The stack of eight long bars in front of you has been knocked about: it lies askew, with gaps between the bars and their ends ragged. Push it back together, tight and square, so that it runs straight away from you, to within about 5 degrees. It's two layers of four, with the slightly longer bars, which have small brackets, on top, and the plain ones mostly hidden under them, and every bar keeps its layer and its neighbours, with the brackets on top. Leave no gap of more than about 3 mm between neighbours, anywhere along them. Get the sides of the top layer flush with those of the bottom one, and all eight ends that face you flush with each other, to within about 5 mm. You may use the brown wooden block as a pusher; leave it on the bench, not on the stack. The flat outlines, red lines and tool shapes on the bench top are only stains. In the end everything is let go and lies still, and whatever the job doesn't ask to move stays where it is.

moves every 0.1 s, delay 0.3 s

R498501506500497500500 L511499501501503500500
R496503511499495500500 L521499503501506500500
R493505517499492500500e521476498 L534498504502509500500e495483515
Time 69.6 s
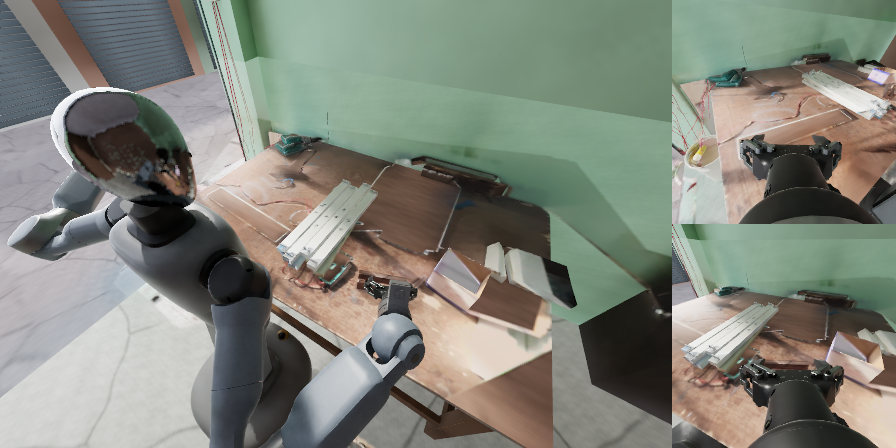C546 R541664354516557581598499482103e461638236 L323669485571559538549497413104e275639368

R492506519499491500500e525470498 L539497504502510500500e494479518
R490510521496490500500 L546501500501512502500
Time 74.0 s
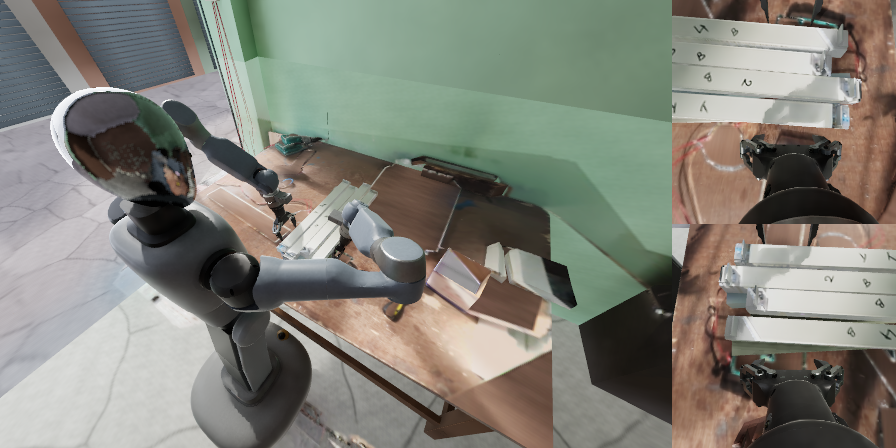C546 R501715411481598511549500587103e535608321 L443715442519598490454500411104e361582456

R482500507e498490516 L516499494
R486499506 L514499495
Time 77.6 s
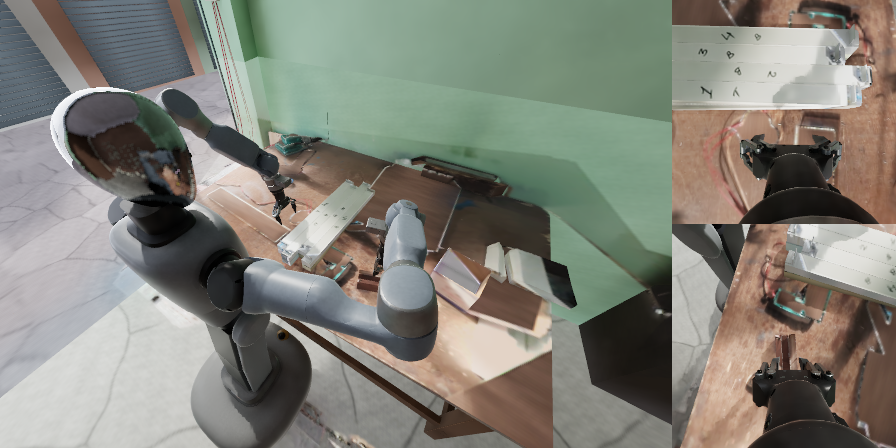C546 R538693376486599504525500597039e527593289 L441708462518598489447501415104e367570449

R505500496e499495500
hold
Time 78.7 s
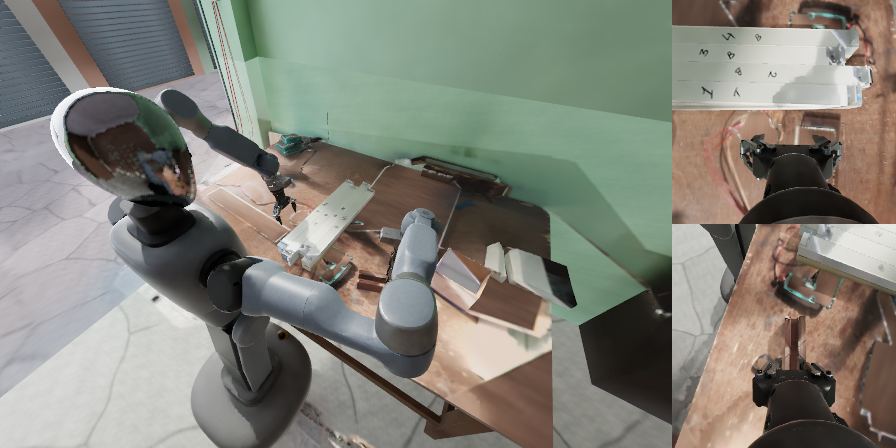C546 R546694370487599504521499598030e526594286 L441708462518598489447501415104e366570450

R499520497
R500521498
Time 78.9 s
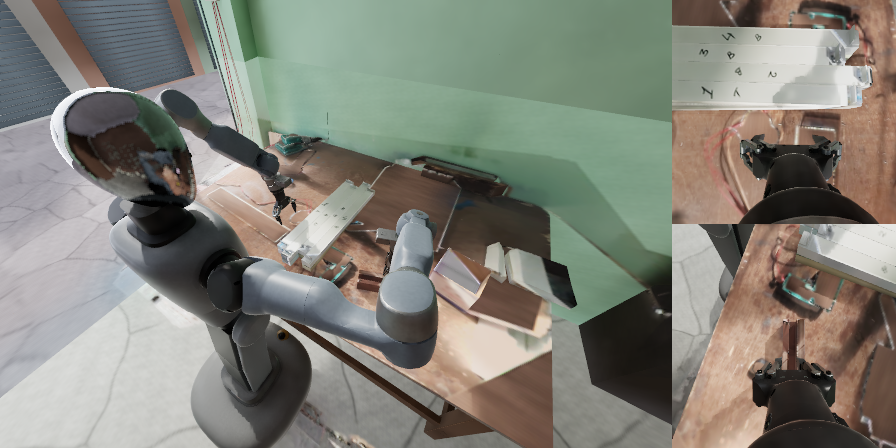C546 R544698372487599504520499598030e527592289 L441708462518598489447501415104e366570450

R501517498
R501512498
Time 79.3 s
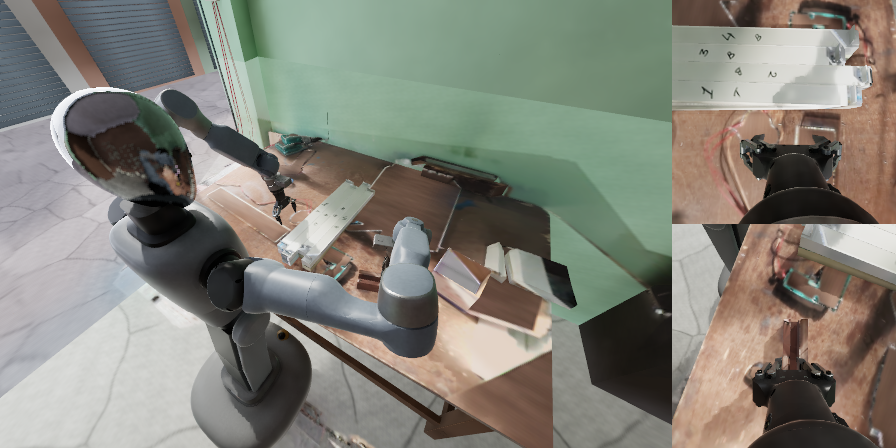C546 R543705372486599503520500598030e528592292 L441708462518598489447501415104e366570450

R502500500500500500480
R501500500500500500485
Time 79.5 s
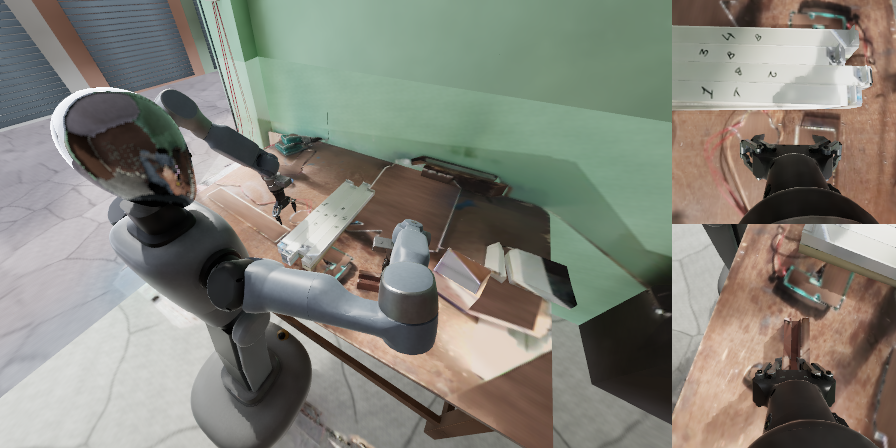C546 R543707371486599503520500598025e528592293 L441708462518598489447501415104e366570450

R501500500500501500485
R501500500500501500485
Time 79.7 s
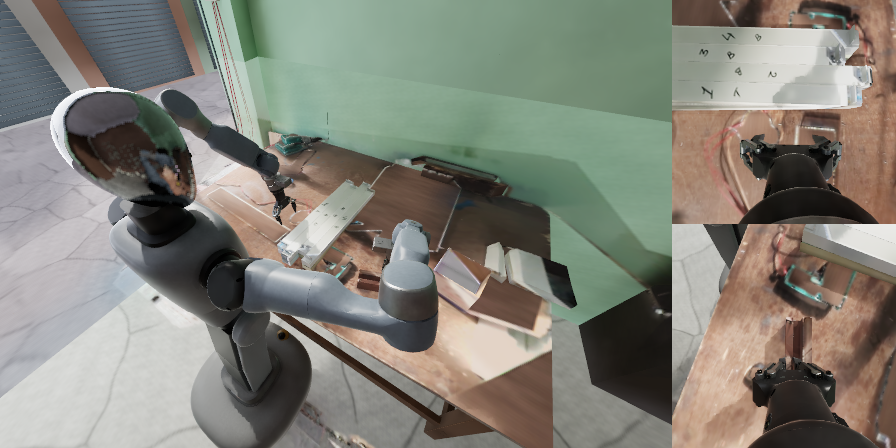C546 R543708371486599502519501598016e528592294 L441708462518598489447501415104e366570450

hold
hold
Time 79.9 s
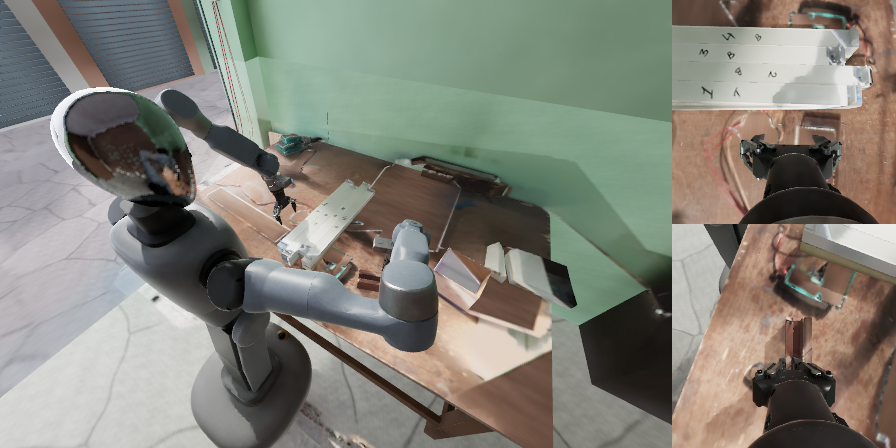C546 R543708371486599502520501598016e528592293 L441708462518598489447501415104e366570450

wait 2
R499493500
R499487501
R497478504
R494472505
R488471510501501500490
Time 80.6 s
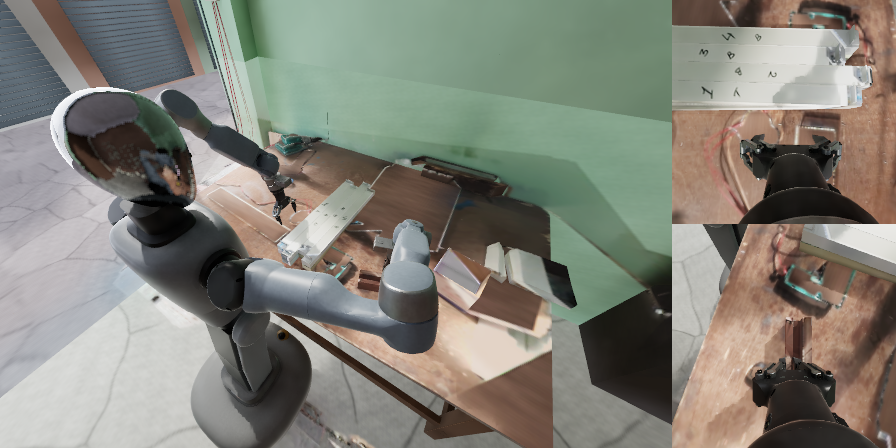C546 R543707371486599502521501598016e528592293 L441708462518598489447501415104e366570450

R483473514
R468473522501502500490
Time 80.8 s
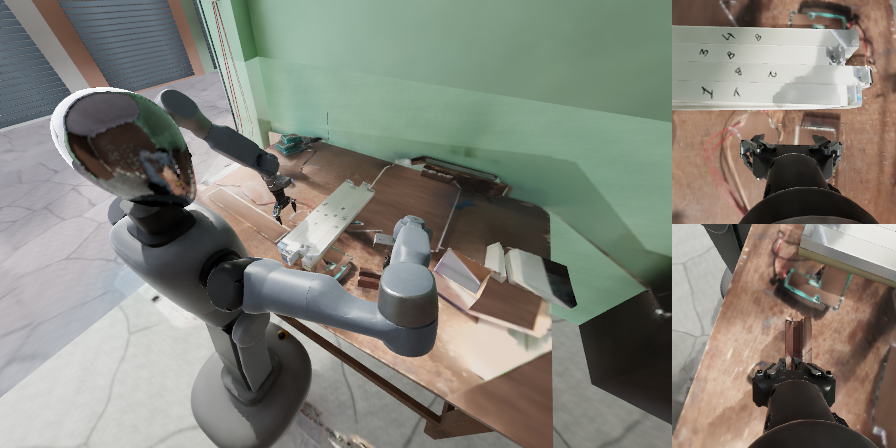C546 R543702371486599501521502598016e528591292 L441708462518598489447501415104e366570450

R457471529501504499490
R446473535501504499490e497471523
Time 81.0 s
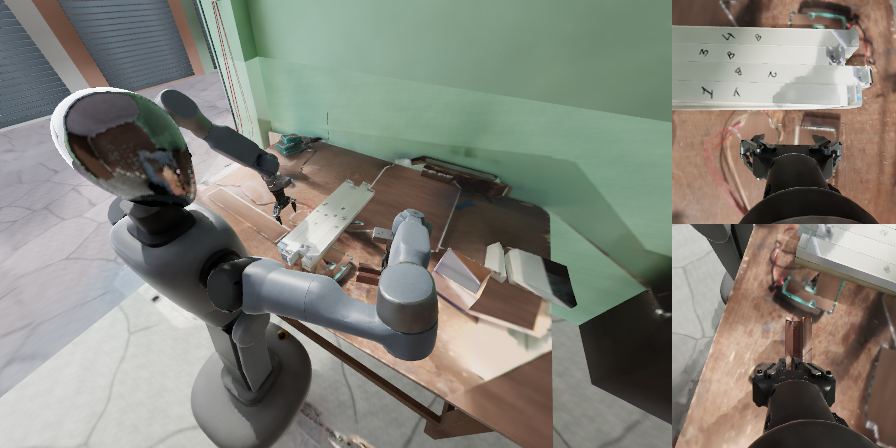C546 R540697373486599502523501597016e527590291 L441708462518598489447501415104e366570450

R443476537500504500490e497468531
R445484534500504500490
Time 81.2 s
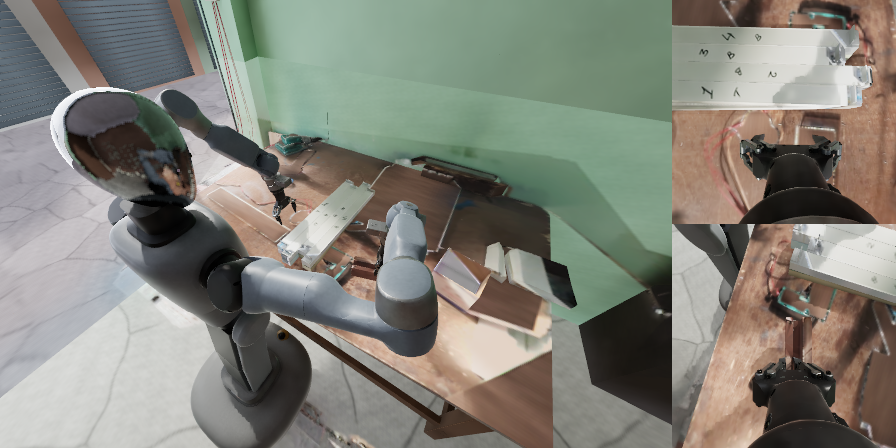C546 R534692377486599503526501596016e527587292 L441708462518598489447501415104e366570450

R448492532500504499490
R447499530499504500490
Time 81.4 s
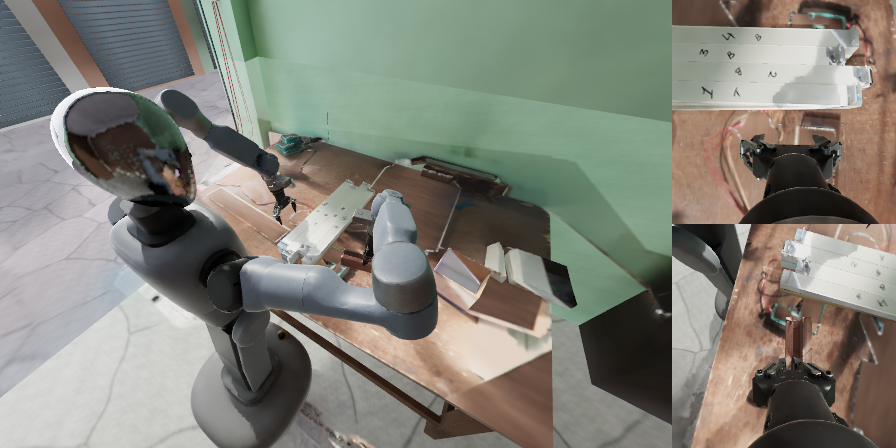C546 R523686385486599504531500595016e526582297 L441708462518598489447501415104e366570450

R445501532499504500490
R444503534500505500490
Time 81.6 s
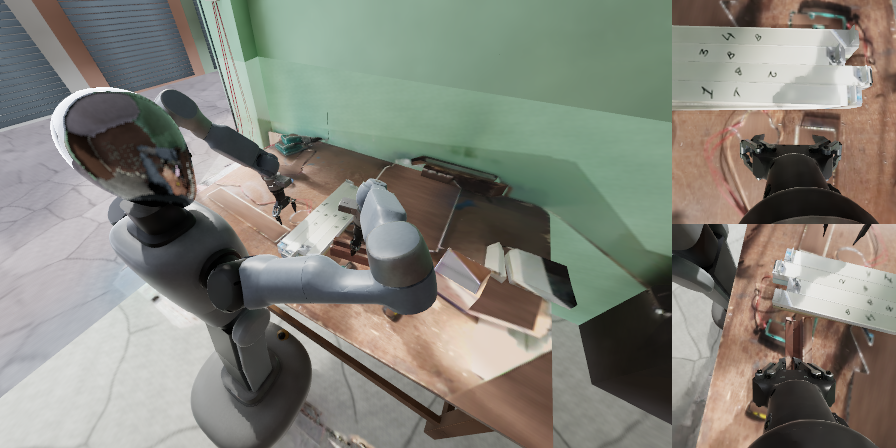C546 R512683392487599505535500594016e526577304 L441708462518598489447501415104e366570450

R441504535500505500490
R443505534500505500490
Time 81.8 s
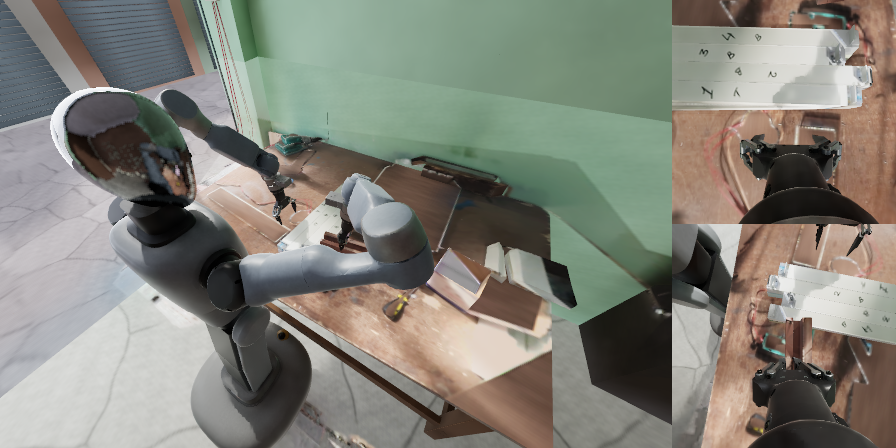C546 R502683399487599505539500592016e525573313 L441708462518598489447501415104e366570450

R445505532500505500490e481486557
R453504528500504500490e472477553
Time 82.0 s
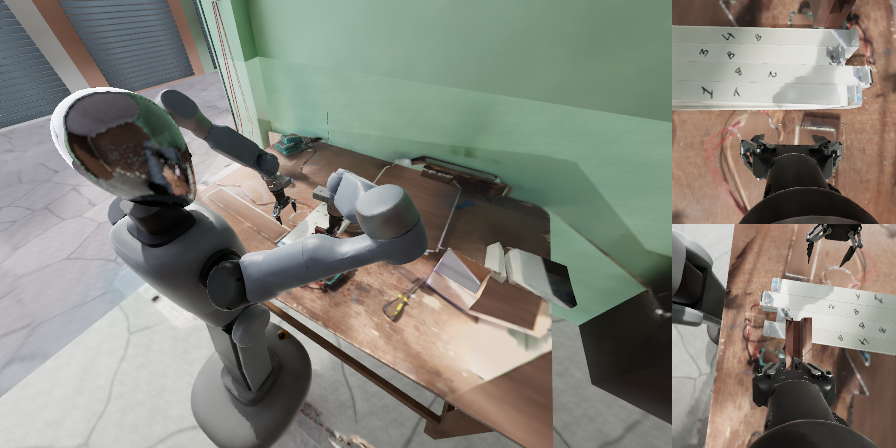C546 R490683406487599506544500590016e524572323 L441708462518598489447501415104e366570450

R463503526500503498490
R477501520500503498490
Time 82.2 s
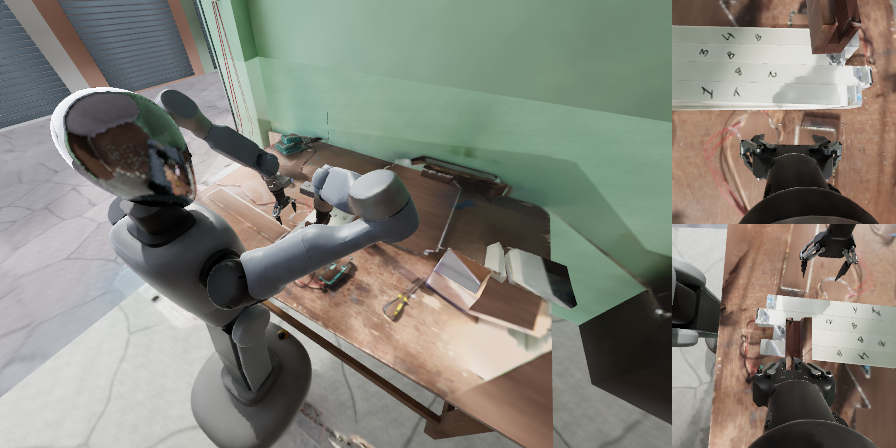C546 R478684413487599506548501588016e522570334 L441708462518598489447501415104e366570450

R482501514e478485522
R493500507e485488511
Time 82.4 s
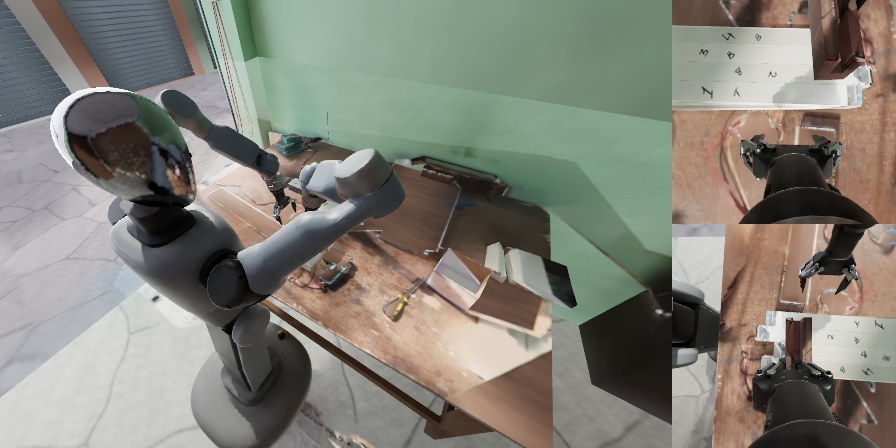C546 R469685419487599506551501586016e517566344 L441708462518598489447501415104e366570450

R500499503
R502499502
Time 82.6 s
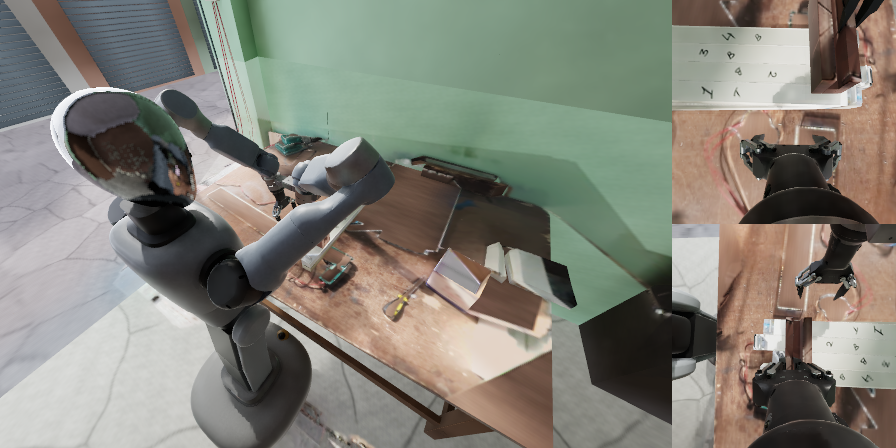C546 R464686422488599506552501585016e512564350 L441708462518598489447501415104e366570450

hold
hold
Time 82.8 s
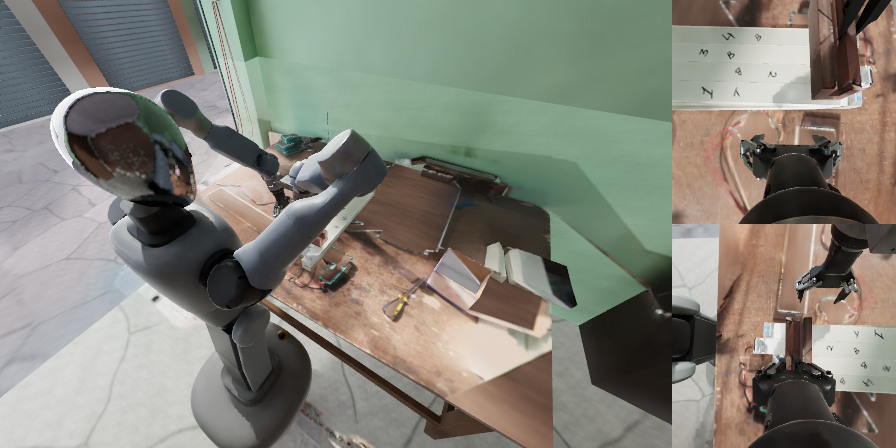C546 R462686423488599506552501585016e510562353 L441708462518598489447501415104e366570450

hold
hold
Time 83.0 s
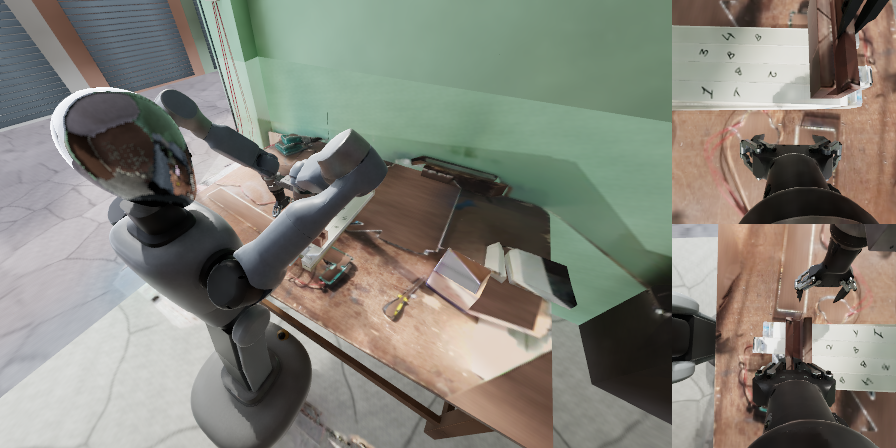C546 R463686423488599506552501585016e510562352 L441708462518598489447501415104e366570450

R500505500501501500490
R500511500
R498517497e489494510
R497519496499501500490e484491513
R499512494
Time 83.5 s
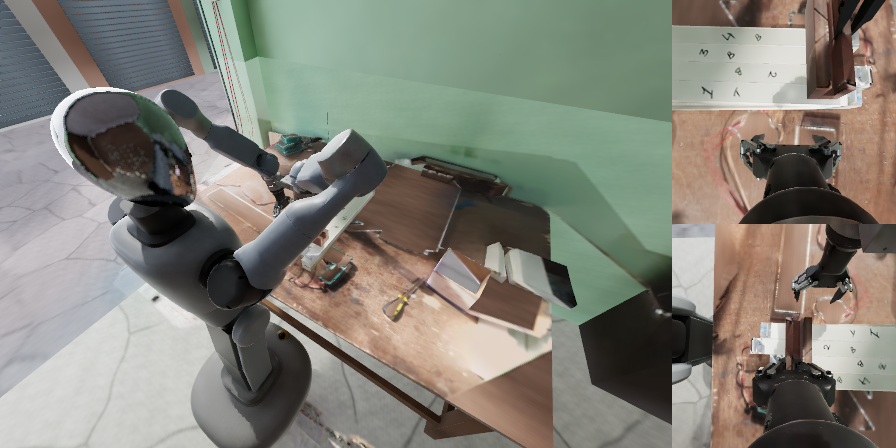C546 R463687424489599508553499585016e509562353 L441708462518598489447501415104e366570450

R498505493
R493501487e485484500
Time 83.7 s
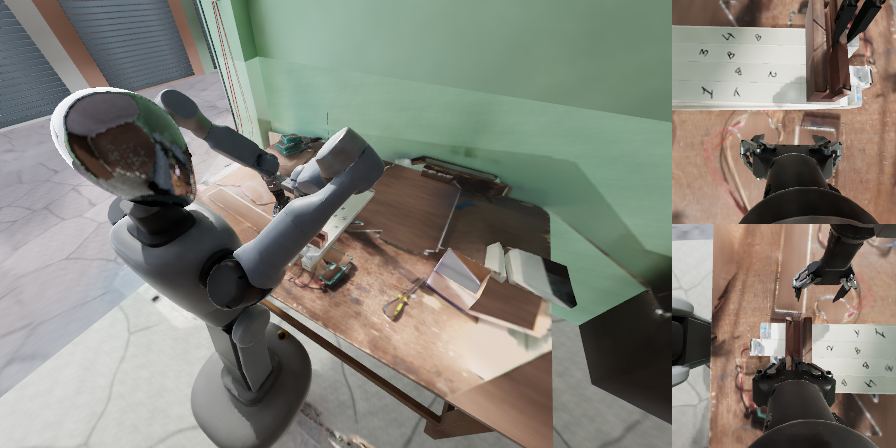C546 R462690424488599508553500585016e508561355 L441708462518598489447501415104e366570450

R490500483e479479499
R488500478
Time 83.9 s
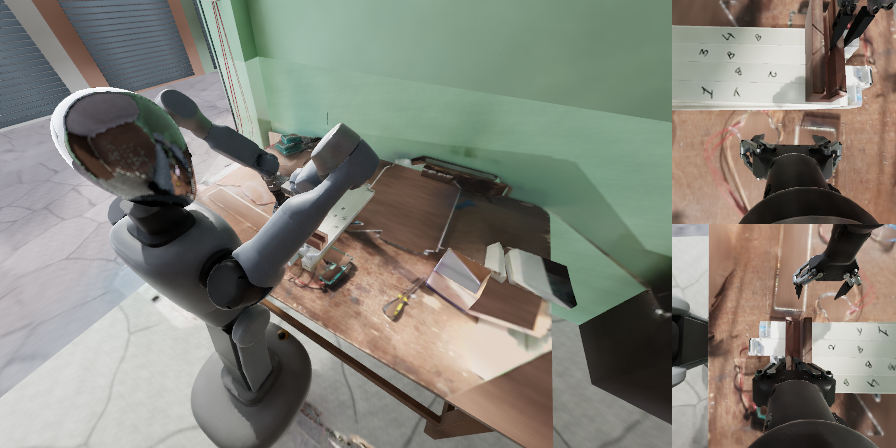C546 R462692423489599508554499584016e506560356 L441708462518598489447501415104e366570450

R487501475
R485502472e485485495
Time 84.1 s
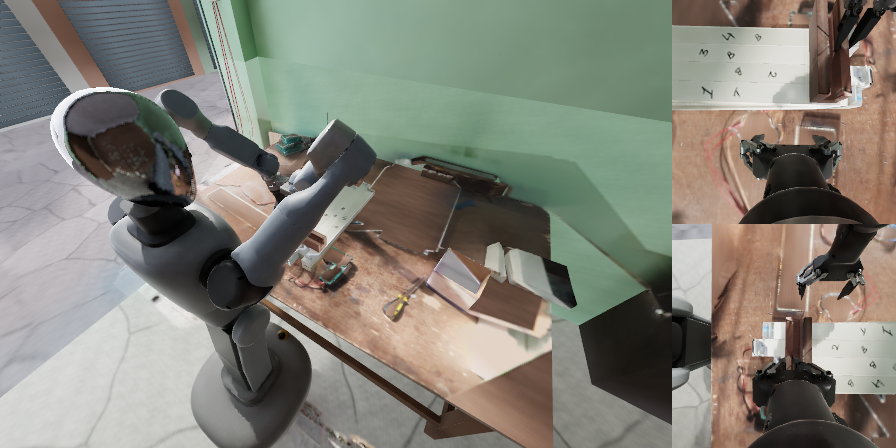C546 R461692421488599508554500584016e503557356 L441708462518598489447501415104e366570450

R484501474e481482496
R488501478
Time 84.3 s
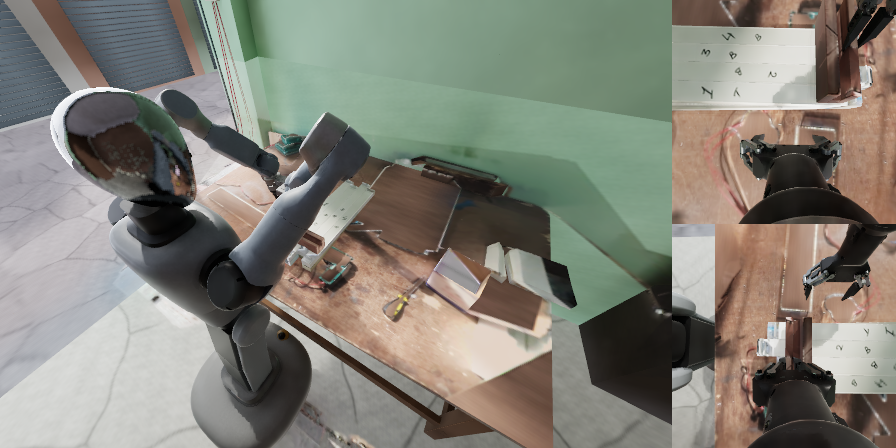C546 R459692418489599509554499584016e501554355 L441708462518598489447501415104e366570450

R489502479
R492501484
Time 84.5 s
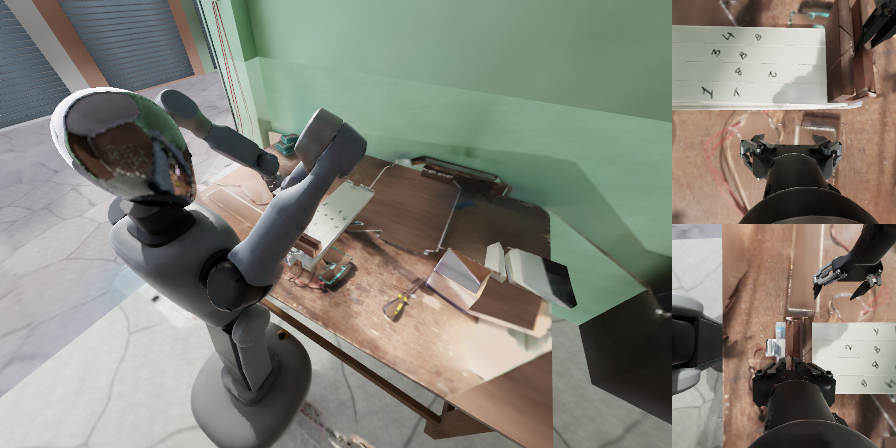C546 R456692413489599508554499584016e498552354 L441708462518598489447501415104e366570450

R495498490e489491498
R499491497e486487494
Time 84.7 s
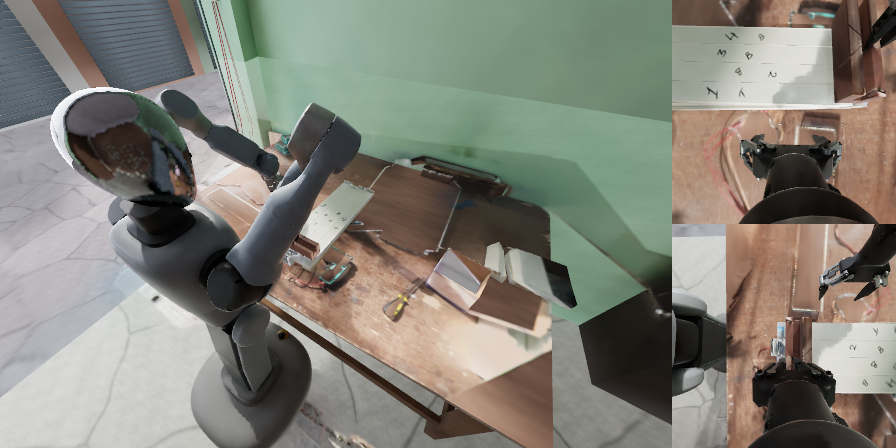C546 R454692410489599509554498584016e496549354 L441708462518598489447501415104e366570450

R501486499
R497485493
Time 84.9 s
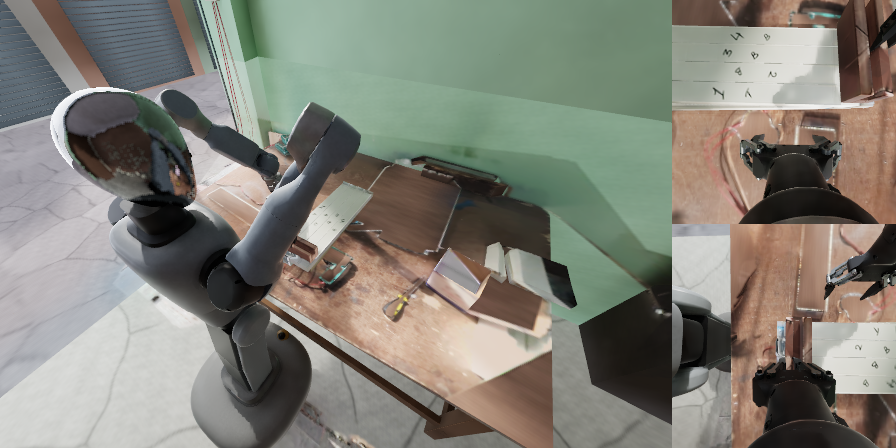C546 R452692408489599508554499584016e495548353 L441708462518598489447501415104e366570450

R492486487
R484493475
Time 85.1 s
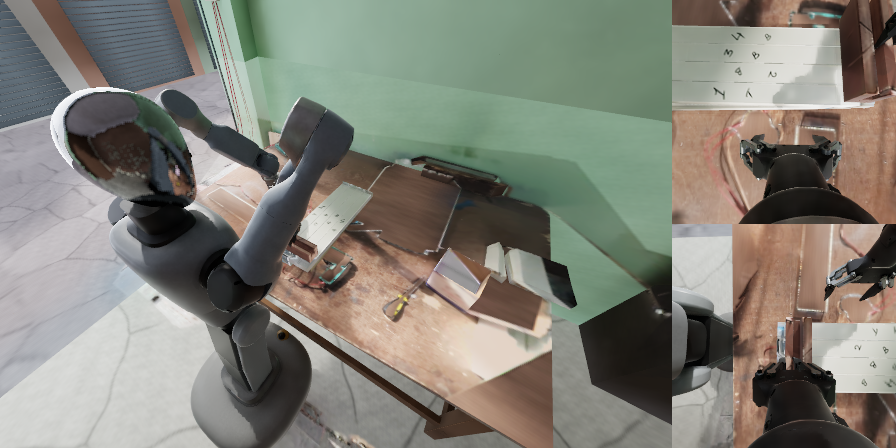C546 R452690407489599508554500584016e493546352 L441708462518598489447501415104e366570450

R480500467e488489488
R477503461e487489490
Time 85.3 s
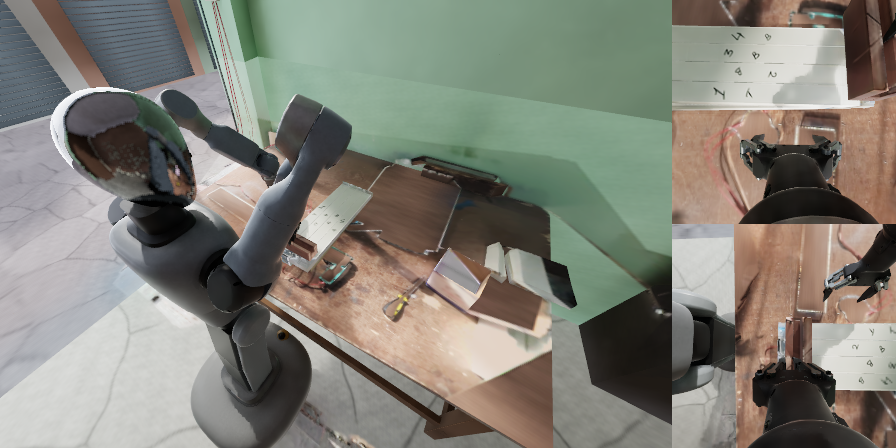C546 R452687406489599508554500584016e492544349 L441708462518598489447501415104e366570450

R478504460
R482511468
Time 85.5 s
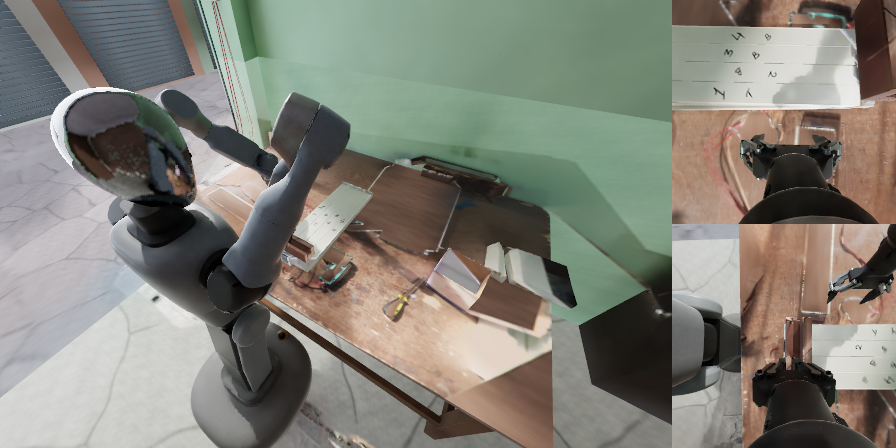C546 R448686402489599508555499584016e490542346 L441708462518598489447501415104e366570450

R487518476
R493527486
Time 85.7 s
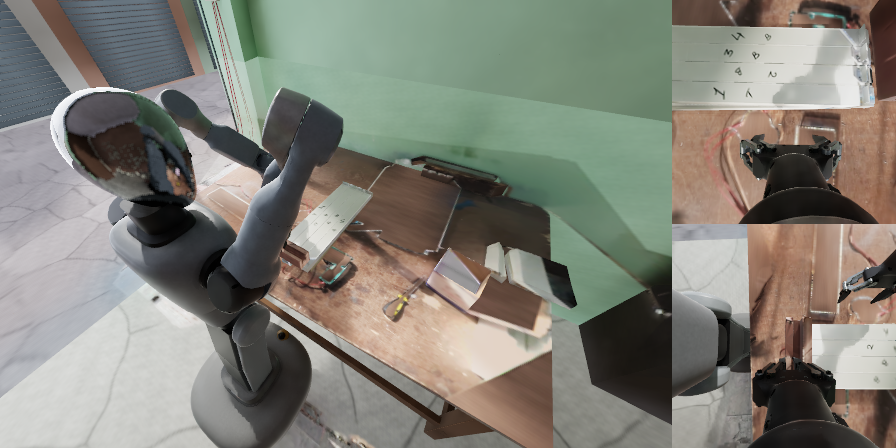C546 R444686395489599508555499584016e488540345 L441708462518598489447501415104e366570450

R496533491
R499536494e521532538
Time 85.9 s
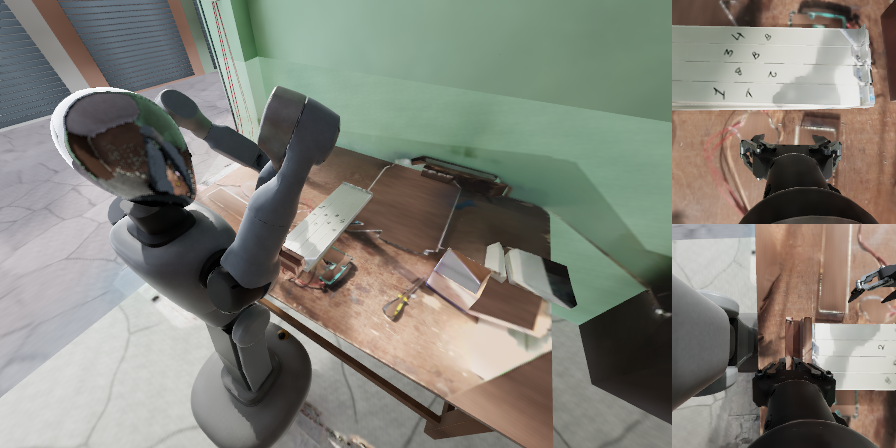C546 R441688390489599509554499584016e487540346 L441708462518598489447501415104e366570450

R500535497e528539535
R500523500
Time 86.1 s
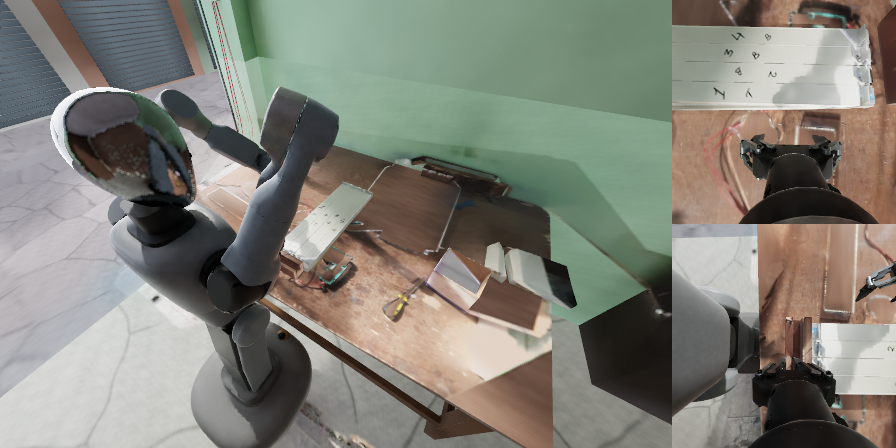C546 R439694388489599509554499584016e487543352 L441708462518598489447501415104e366570450

R501512502
R505504508e512510500
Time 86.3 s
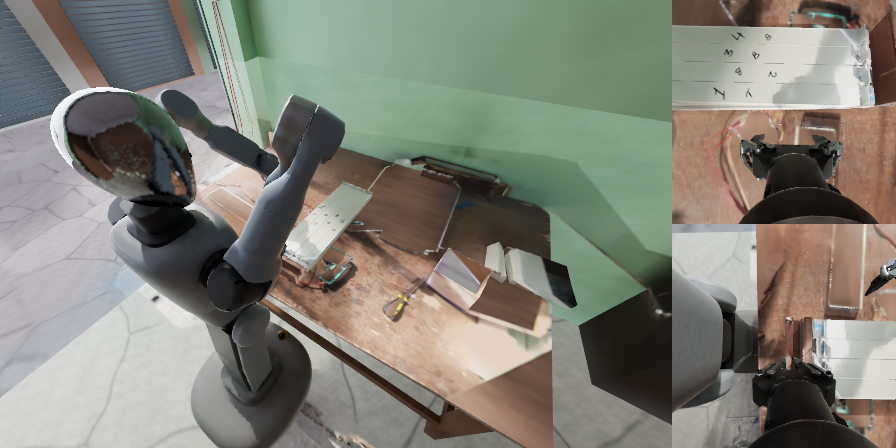C546 R440701387489599508554499584016e490549359 L441708462518598489447501415104e366570450

R507502511e514509497
R509500515
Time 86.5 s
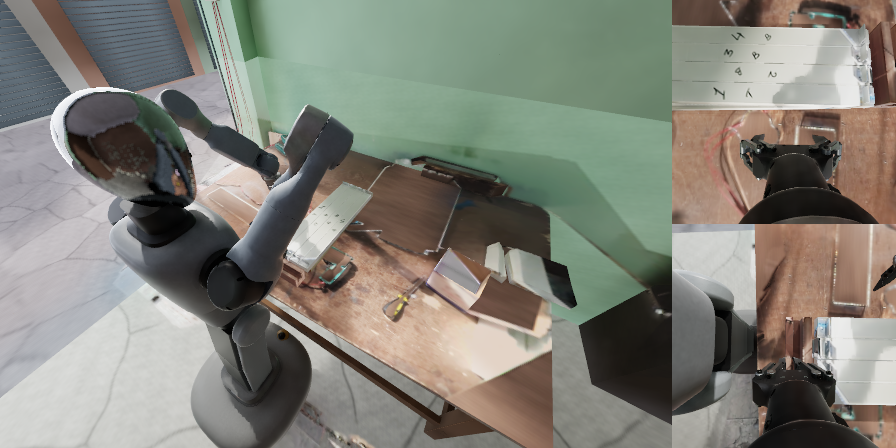C546 R440705387489599507554500584016e494554363 L441708462518598489447501415104e366570450

R511500517
R515500523
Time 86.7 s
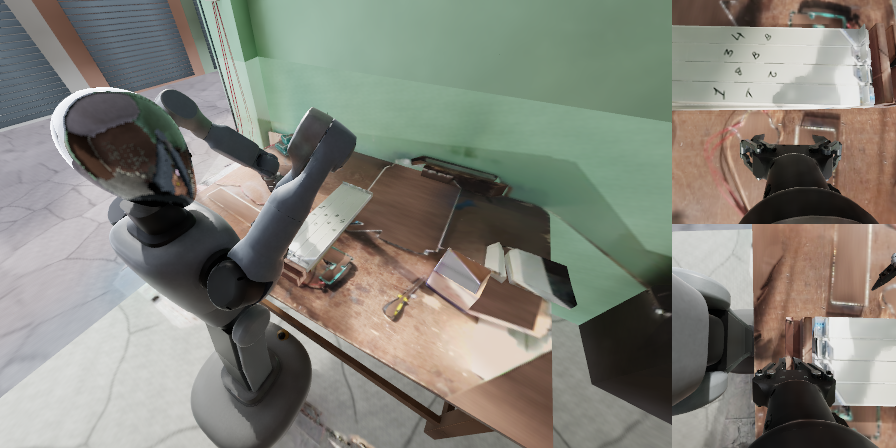C546 R441706389489599507554500584016e496555363 L441708462518598489447501415104e366570450

R516500526
R516500526
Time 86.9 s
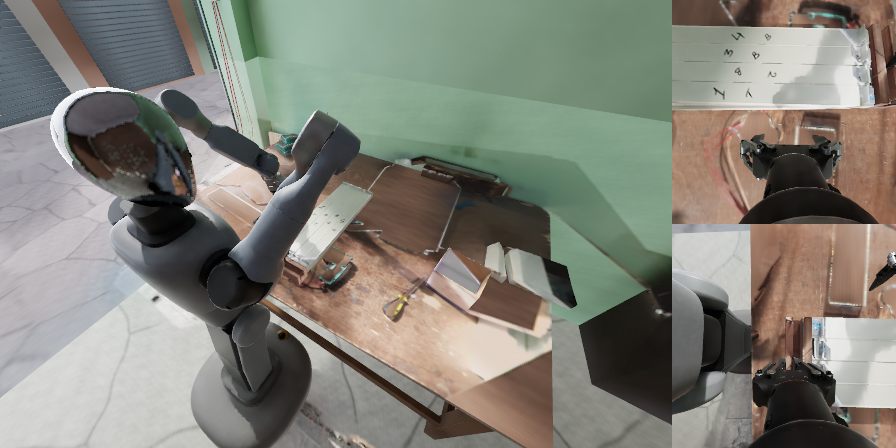C546 R442706391488599506553501585016e497556363 L441708462518598489447501415104e366570450

R516500525
R515500524
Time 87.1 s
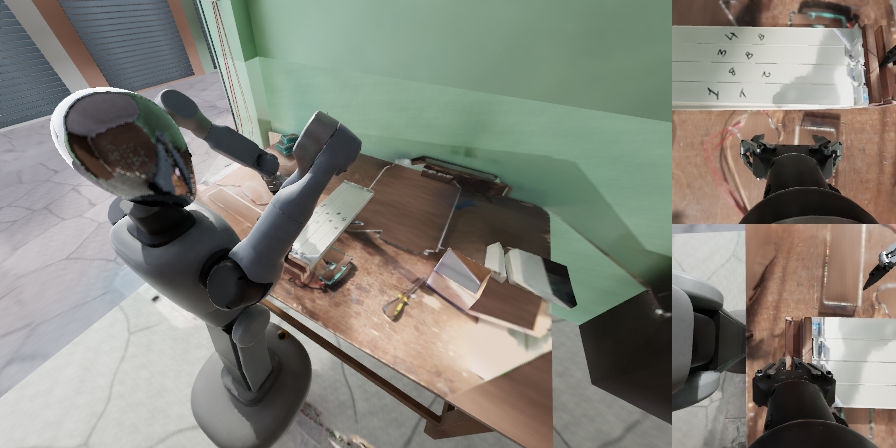C546 R445706395488599506553501585016e498556363 L441708462518598489447501415104e366570450

R515500522
R511500516
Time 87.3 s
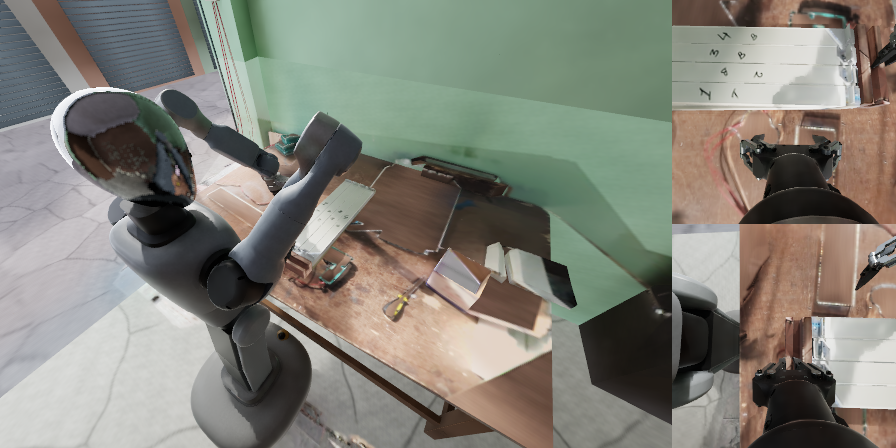C546 R447706398488599506553502585016e498557363 L441708462518598489447501415104e366570450

R508500512
R506499509
